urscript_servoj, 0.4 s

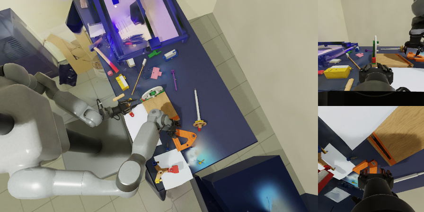R joints 20 66 -89 69 -24 -8 -59, 643 -194 29, 38 -27 -88, 56 83 -1, 59. L joints 64 -70 21 -95 -23 -1 -57, 461 76 45, 95 11 -29, 12 -99 0, 27. Camera 461 -308 1344, 9 23 -97, 93 -36 0
servoj([0.3446, 1.1542, -1.5485, 1.1979, -0.4216, -0.1470, -1.0357]) # right
rq_move(86) # right
servoj([1.1172, -1.2197, 0.3671, -1.6571, -0.3933, -0.0185, -0.9951]) # left
rq_move(177) # left

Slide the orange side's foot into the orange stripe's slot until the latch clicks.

servoj([0.3247, 1.1660, -1.5535, 1.1602, -0.4273, -0.1342, -1.0152]) # right
rq_move(180) # left
